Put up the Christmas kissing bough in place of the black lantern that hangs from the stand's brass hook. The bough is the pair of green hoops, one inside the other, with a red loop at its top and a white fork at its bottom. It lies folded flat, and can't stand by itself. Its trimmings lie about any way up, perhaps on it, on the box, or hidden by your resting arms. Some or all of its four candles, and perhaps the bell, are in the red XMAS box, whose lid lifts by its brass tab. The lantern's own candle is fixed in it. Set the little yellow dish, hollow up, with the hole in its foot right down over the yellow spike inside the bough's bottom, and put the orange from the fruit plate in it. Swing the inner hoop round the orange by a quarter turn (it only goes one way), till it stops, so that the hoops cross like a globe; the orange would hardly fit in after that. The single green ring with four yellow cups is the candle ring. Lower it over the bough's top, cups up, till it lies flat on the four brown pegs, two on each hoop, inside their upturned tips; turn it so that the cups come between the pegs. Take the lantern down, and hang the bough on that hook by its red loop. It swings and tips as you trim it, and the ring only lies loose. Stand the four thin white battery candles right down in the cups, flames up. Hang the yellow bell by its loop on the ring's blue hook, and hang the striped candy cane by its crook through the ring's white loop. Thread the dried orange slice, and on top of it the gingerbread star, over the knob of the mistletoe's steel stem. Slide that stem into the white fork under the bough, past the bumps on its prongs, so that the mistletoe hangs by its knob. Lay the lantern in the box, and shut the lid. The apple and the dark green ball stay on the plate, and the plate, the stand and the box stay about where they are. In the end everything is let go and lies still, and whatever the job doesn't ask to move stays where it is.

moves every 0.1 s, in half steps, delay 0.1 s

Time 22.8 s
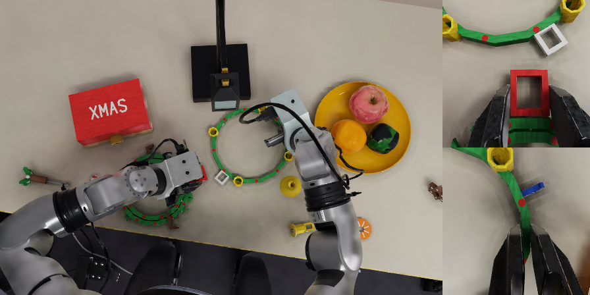C576 R531705312481588544589496545007e544659252 L489705288560577524532504405030e426659256

R495504497
R497504496
hold
hold
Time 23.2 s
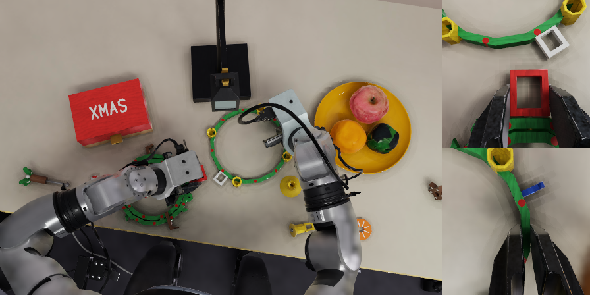C576 R530705312481588544589497546007e543659252 L488705288560577524532504405030e426659256

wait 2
R500502498498500498514 L500500500500500500514
R500502500498500498512 L500500500500500500513
R500500502498500500509 L500500500500500500511
R499496504
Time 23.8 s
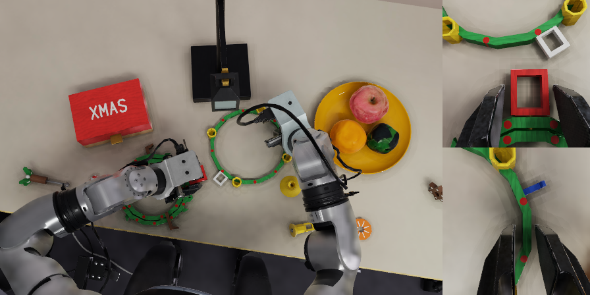C576 R530706311481589543589497546018e543659252 L488705288559577524532504405041e426659256

R498496502
R498496502
R498496502
R501472496
R506448489502500502500
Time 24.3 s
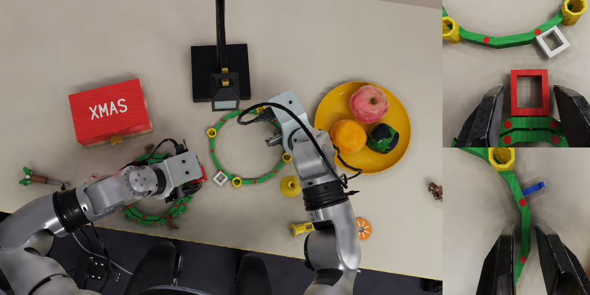C576 R530705311481589543589496546018e545659251 L488705288559577524532504405042e426659256

R507436474513494506540
R508440466522486508540
R502444459531478512530 L493476495
R505440460535476514511 L488452490
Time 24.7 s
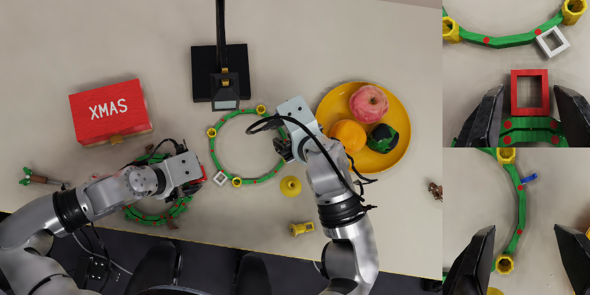C576 R533696305476584549586495551058e552660244 L488704288559577524532505405042e427659257

R497436462538474517500 L513452485498506502500
R497432464540474517500 L546464485496510503500
R503432463542476517500 L563484486493512507500
R507434460540476517500 L559496489494510509500
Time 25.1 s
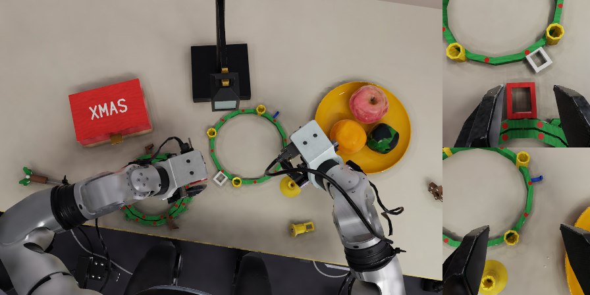C576 R534688297461570560579491561061e560663231 L494696286560577521527505404042e430658260

R507432462542476517500 L557502489492510512491
R507428464543476514500 L557504489492510512491
R509430462541476515500 L559502491494510511495
R513430461541476515500 L557502491494510511500
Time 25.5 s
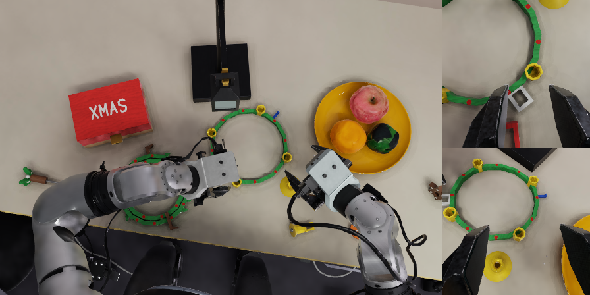C576 R535677288443549566569484571061e564664215 L507695284557581514519503402034e444658267

R515432459541478513500 L556500494496510511500
R517436458541478513500 L558500493496510511500
R516438456539478513500 L560500495496510509500
R520440455539478513500 L558500497496510511500e568464514
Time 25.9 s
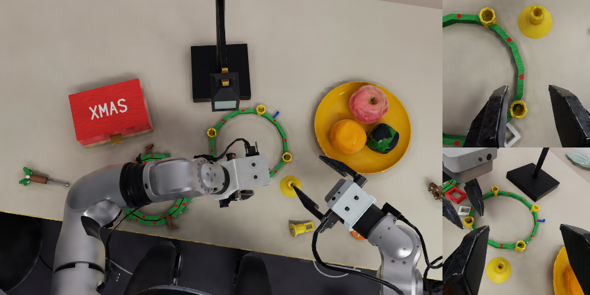C576 R536667281430528566560472575061e563665207 L518695282554584507511501401034e457655271

R519444452537480513500 L565498498498510511500e573456511
R518448454533482514500 L570496495496510509500
R514464467524488510500 L551502492495508507500
R514466469522488508500 L521504504
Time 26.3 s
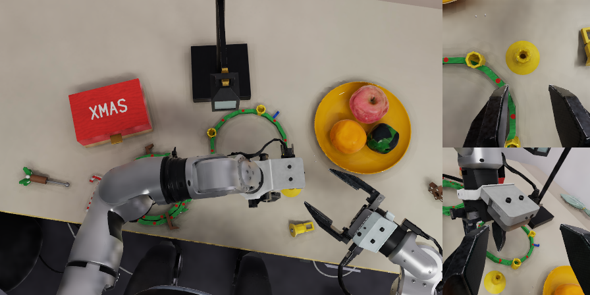C576 R538660275422512562554462575061e561668204 L529694280550586502505499400034e466650272

R514470467520488508500 L503502507
R514468467520488510500 L503496504
R512480477514492508500e504490489 L505494503
R511484482511494506500e508486488 L504494501
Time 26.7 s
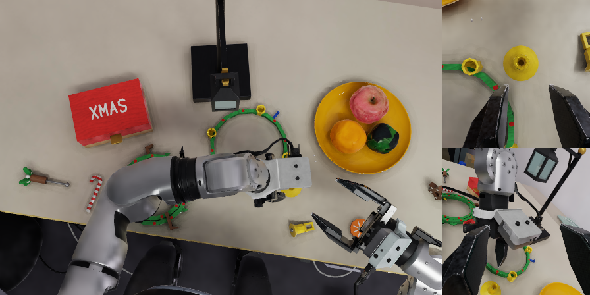C576 R539654270417501556549455574061e560668204 L529694281549587502506499400034e469649272

R509488482507494505500 L505494503
R509486482507496507500 L502496502
R509488482507496505500
R509488484507496505500
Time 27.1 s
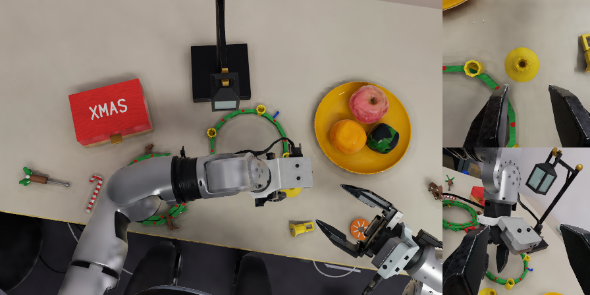C576 R540652268415496552548452574061e561667203 L529694281549587503505500400034e469649272

R509488484507496505500
R509486484507496505500e508484488
R508490488505498505500e510482486
R507498493
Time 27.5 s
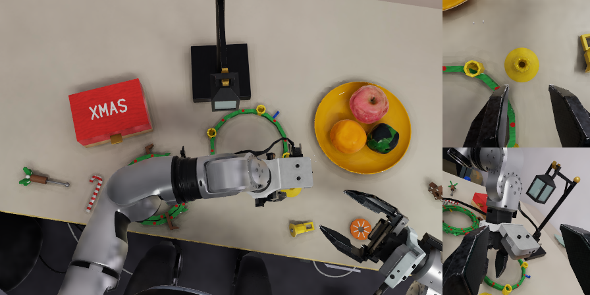C576 R540650266413492549545449573061e561667203 L529694281549587503505500400034e469649272

R506500497
R506502499
R506502499
R508502499
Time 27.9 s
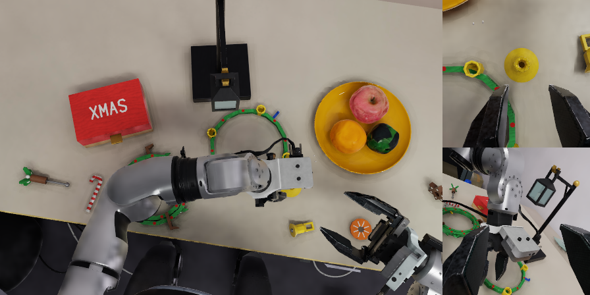C576 R540650265413491549546450573061e562666203 L529694281549587503505500400034e469649272

R506500499
hold
hold
hold
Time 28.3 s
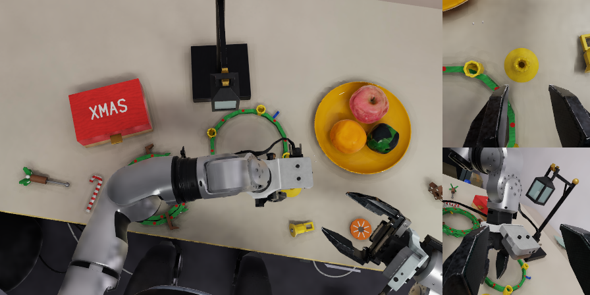C576 R541650265414491550547450573061e562665202 L529694281549587502505500400034e470649271

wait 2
L511516504
L520528506
L521534512
L515530513
L510526510
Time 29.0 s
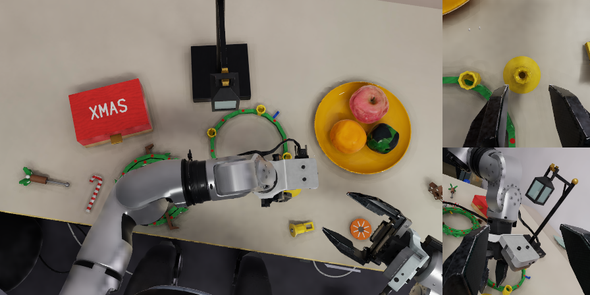C576 R541650265414491550547450573061e562665202 L533699282550587502505500400034e473650270

L507522507
L505520505
L503520506
L505520503
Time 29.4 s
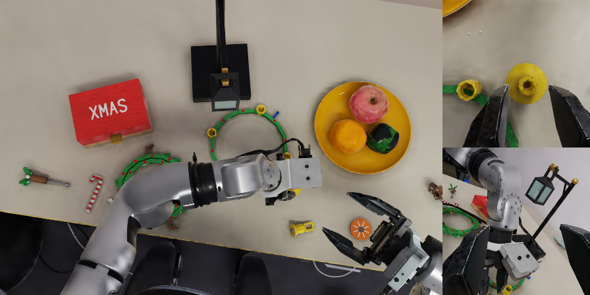C576 R541650265414491550547450573061e562665202 L535701283550587503505500400034e475651269

L505522503
L504518501
L500512502498498500467
L496508503498498500467
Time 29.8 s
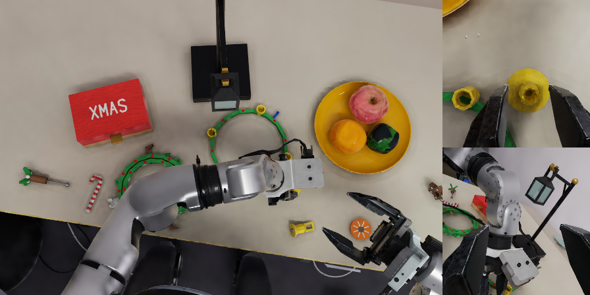C576 R541650265414491550547450573061e562665202 L536703283550587503505500400019e476651268

L496508501498500500481
L496508501500500502485
L496508501500500502485
L494508501500500502485
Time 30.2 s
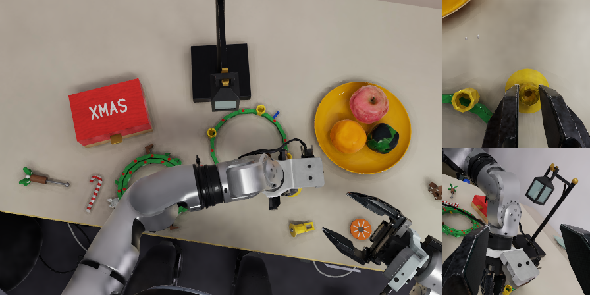C576 R541650265414491550547450573061e562665202 L536703283550586502505500400016e476651268

L496506501
L494506499
L494506499
L496506499
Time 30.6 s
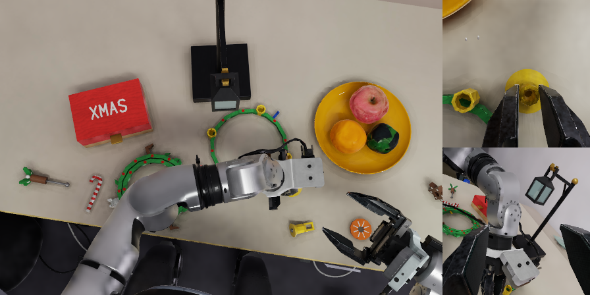C576 R541650265414491550547450573061e562665202 L536703283551586502505500400016e476651268

L496506499
L494506501
L496506499
L496506499
L496506499
L496506499
L496506499
L496506499
L496506499
L495480497
L493454495496498501490
L489432484484498493490
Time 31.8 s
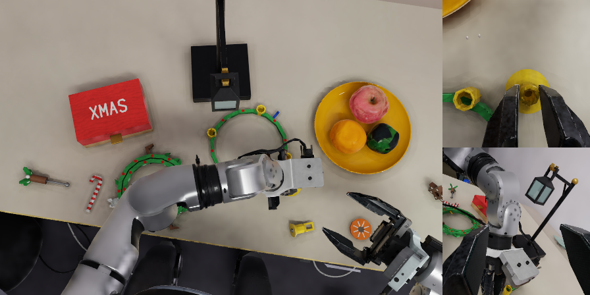C576 R541650265414491550547450573061e562665202 L534702284548588504506501400017e474651269

L496416470474498479490
Re507486493 L493416461467500474490
Re509484492 L490414457463500468490
L490418459463502466490
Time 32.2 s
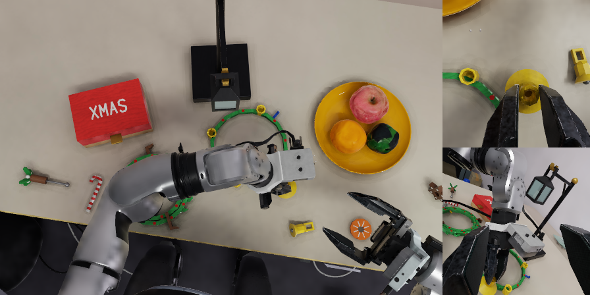C576 R541650265414492550547451573061e562664202 L530689279559580489509480402017e466649272

L491420461463502466490
L489422465463502466490
L488424468463502464490
L486426470463502464490
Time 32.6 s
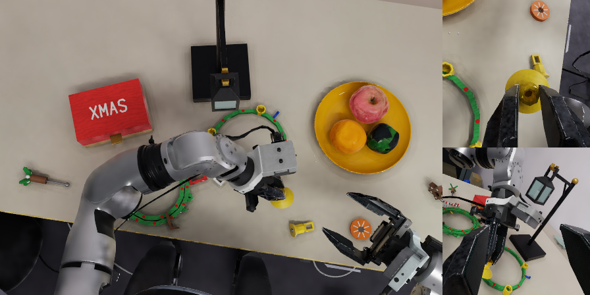C576 R541650265414491550547450573061e563663201 L526679275571565474506458409017e458651272

Re507484495 L487428472465502464490
Re509482494 L487430476464504462490
L486432478464504462490
L486432482466502462490
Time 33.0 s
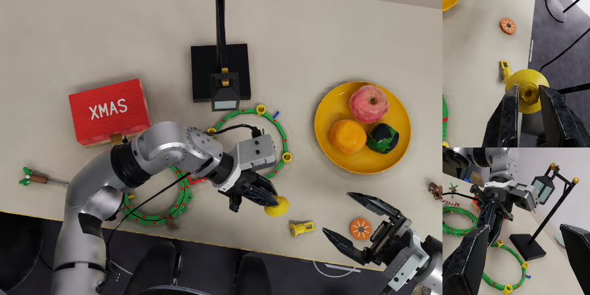C576 R541650265414491550547451573061e564662201 L522672271581545462498438421017e451655271

L484434481466502462490
L481436483468502461490
L481436485468504459490
R477500496507496507500 L479438488468504459490
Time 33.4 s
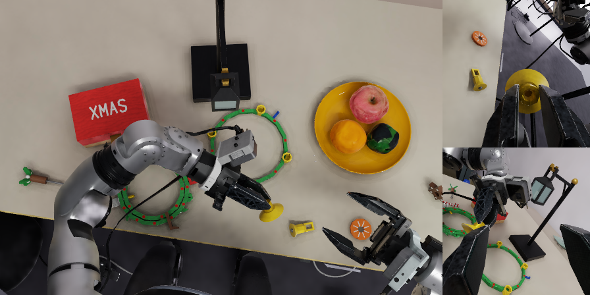C576 R541650265414491550547450573061e563662201 L519666269587524456487426434017e446659268

R452498493515490513500 L479440488468504459490
R435498488520486519500e482530503 L478442492468502461490
R433498488521486516500 L476444492470502461490
R435498488521486516500 L475444495470502461490
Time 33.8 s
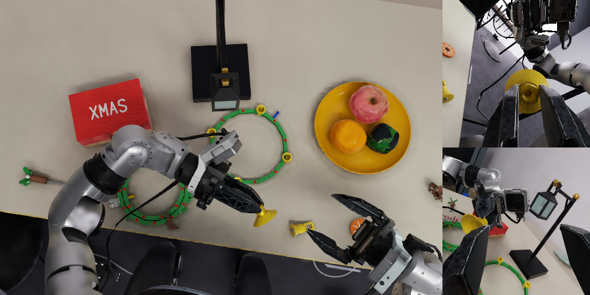C576 R533649264413477543549448571061e561667201 L515660267588498453471418450017e443663265

R435496490521486516500 L475446495470504459490
R435498488519484517500 L477448496468504459490
R433500488519484517500 L477450498468504461490
R453502490514490510500 L484460499480502471490
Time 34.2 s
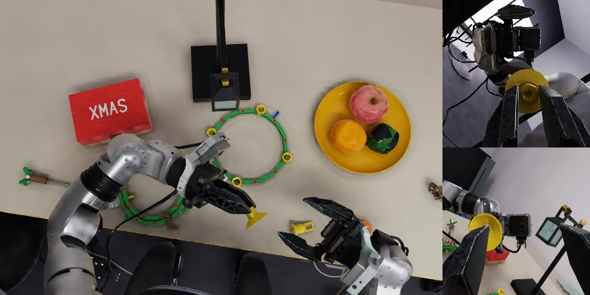C576 R522648263414462533550446567061e556673204 L512655266585472455455417467017e442667261

R458502492511490506500 L484462501483502475490e510520486
R459500489511490506500 L484466501483502475490e512522486
R455498490514490510500 L484468501483502477490
R464500491512492508500 L486476501488500482490
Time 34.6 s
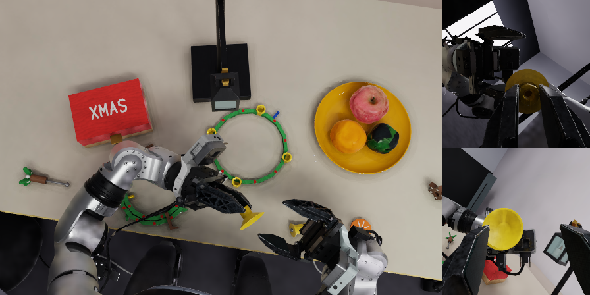C576 R516648262415454526550444565061e552677206 L509652266580457460445420477017e443671258

R475502495507494503500 L484472499486502478490
R485502497 L482468499481504473490
R491502498 L482468501481504473490
R493500497 L482470503478504472490e521522482
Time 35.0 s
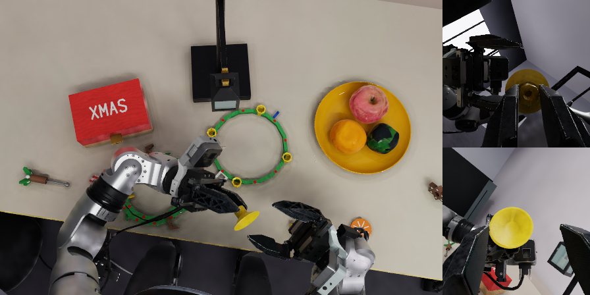C576 R514648262415453524550443565061e550678207 L507649266574444464436424487017e444674255

R491502496 L480470504478504472490e523524479
R491502496 L480474502481504473490
R493500497 L484482503489502484490
R495500497 L490486500496502491490
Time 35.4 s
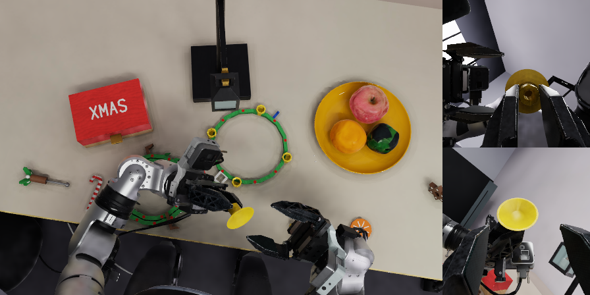C576 R513648261415453523549443565061e550678207 L506647266568433470429430496017e447677253

R498498498 L492486500499502492490
L494486499500502492490
L494486499500500492490
L496488499
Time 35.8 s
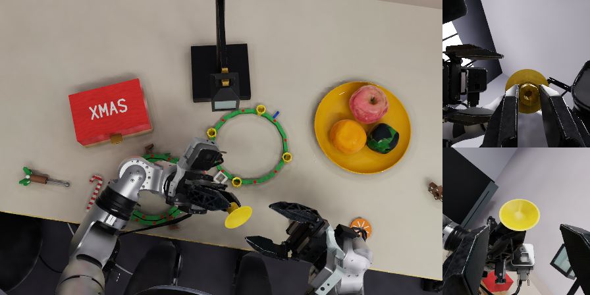C576 R513648261415453523549442565061e550678207 L505647266567432470428431496017e447677253

L496488499
L498492500
L498494500
hold
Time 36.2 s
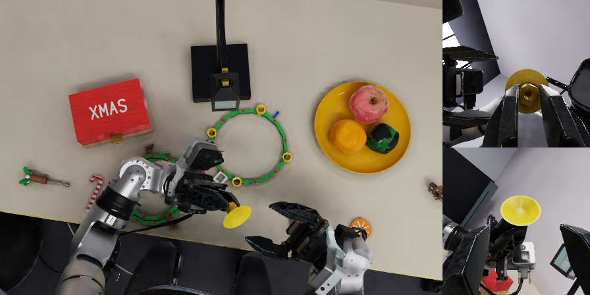C576 R513648261415453523549442565061e550678207 L505646266565431470426432496017e447677253

hold
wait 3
R486492503
R472486505498500498500
R469484506
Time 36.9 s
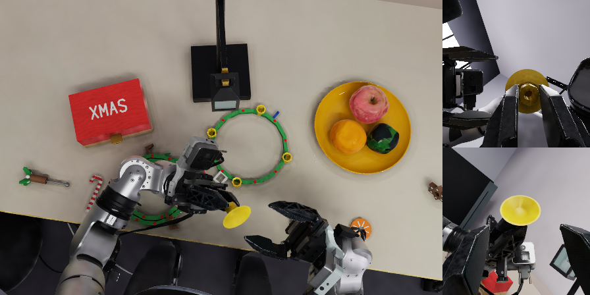C576 R511647261415453523550443565061e550679208 L505645266565430470426433496017e447677253

R472486505
R476488504
R480490504
R484492503
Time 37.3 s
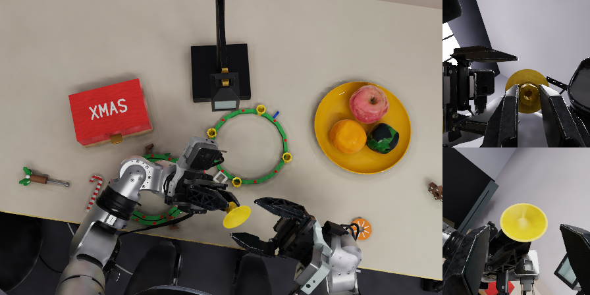C576 R507645262414454523549443566061e549679209 L505645266565430470426433496017e447677253

R487494505
R486492503
R484492503
R488494502
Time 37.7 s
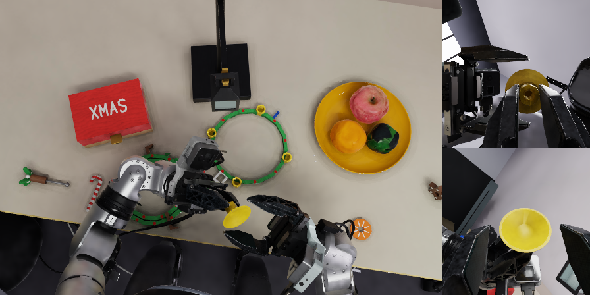C576 R504644263414454524549443566061e549679210 L505645266565430470426433496017e447677253

R494496501500498500460
R498498500500498500460
R498498500500498500460
R500500500500498500460
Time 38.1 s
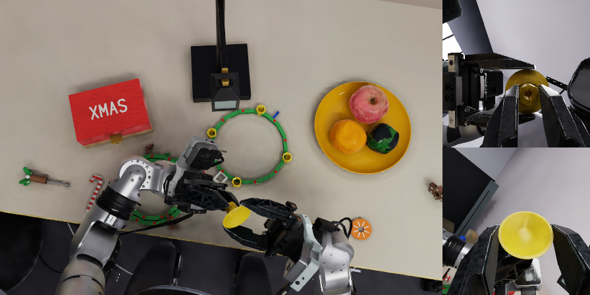C576 R504643263414454523549443566043e549679210 L505645266565430470426433496017e447677253

R500500498500498500460
R500500498500498500460
hold
hold
hold
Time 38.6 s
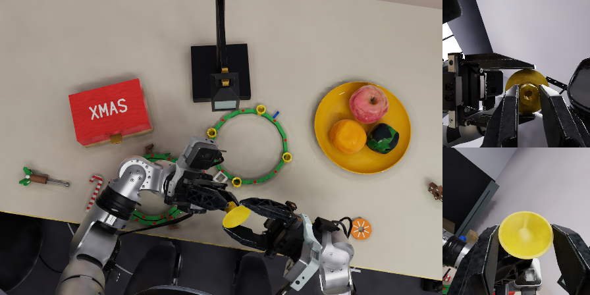C576 R504643263414454523548443566043e549679211 L505645266565430470426433496017e447677253

hold
L500502500500500502514
L500502500500500502513
L500500500500500500510
hold
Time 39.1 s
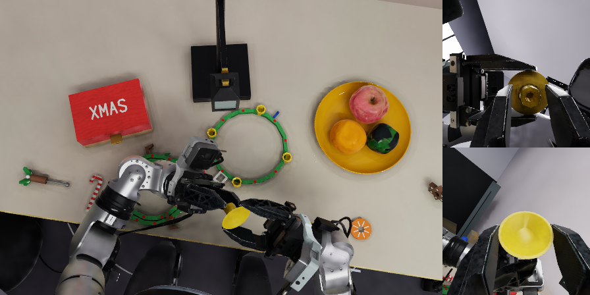C576 R504643263414454522548443567043e549679211 L505645266566431470427432495028e446677253

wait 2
L483518505500500502500
L467534510503500504500
L467544498514496520506
L472538481522494528506
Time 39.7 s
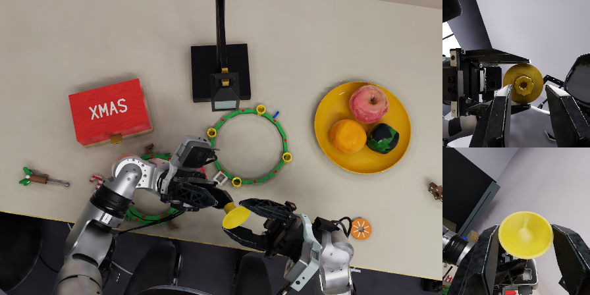C576 R504643263414454522548443567043e550679210 L500649267567433468428431494031e443676253

R505508503488500490490 L474530470529494533500
R509516506474498482490 L474526470531494533500
R516522509465496478490 L473528475531494535500
R516520511464496480490 L471528477531494535500
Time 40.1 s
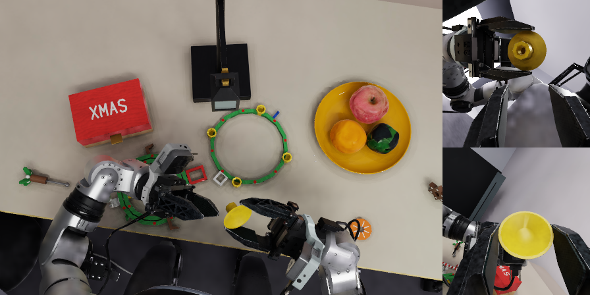C576 R505646264410466526542446573043e554675209 L495654262580454461444420479034e434672251

R518520511463494478490 L468532482531494535500
R518522509463494478490 L467534486531492535500
R518522509461496479490 L466538490533492533500
R518520509463496478490 L462538493533494533500
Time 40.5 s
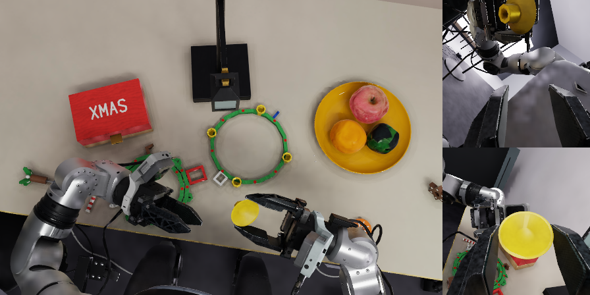C576 R508651265405488529531460586043e562667209 L489661258588483457464415460034e425667248

R518520509463496478490 L461542497533494533500
R518520509463496478490 L460544502535494534500
R520520510463496478490 L460544505535494534500
R520520510463496478490 L459546510535494534500
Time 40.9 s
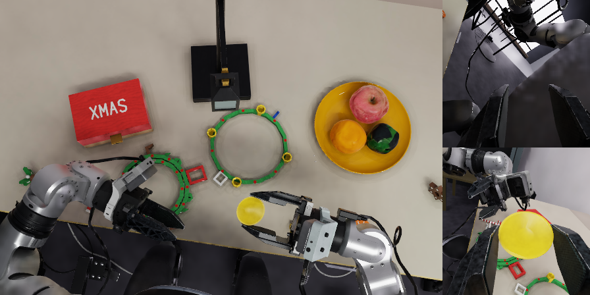C576 R510654267404509525522474594043e566659211 L482668258590509457481419444034e419661244

R522522510461498479490 L458546512535494534500
R522524508461498479490 L456546516535494534500
R522524510461498479490 L457542520535496534500
R522524510461498479490 L457542522535496534500
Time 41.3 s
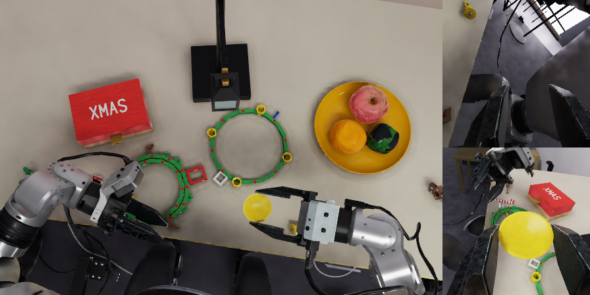C576 R513658268405525520517489598043e569653215 L476674259587531461496427432034e415655242

R518518507473500487490 L457540522535496536500
R511510504485502495490 L456538525536496538500e485458485
R507502503494502499490 L457534529536496538500e488460488
R507496505 L457532529534496538500
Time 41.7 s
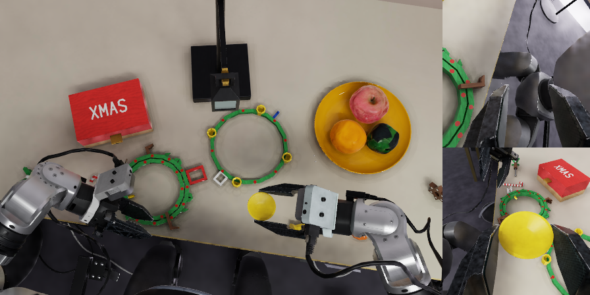C576 R514661268407533515516500599043e569650218 L468681261577557471511443418034e413649239

R507496505 L457530529533496536500
R507496505 L455528529534496538500
R505496503 L453526529534494540500
R503496504 L451524530534496540500
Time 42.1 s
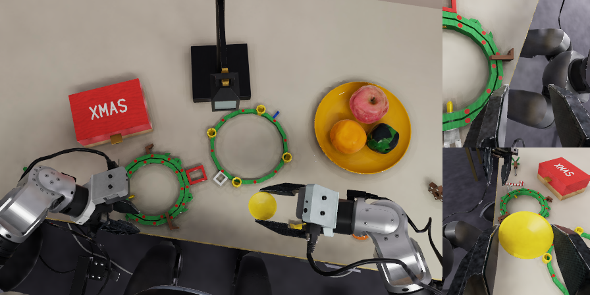C576 R515660268407533515516500599043e569650218 L463686264565574481521459411034e412645238

L447526530532494541500
L445526533533496543500
L447524530530496541500
L449520530527496536500
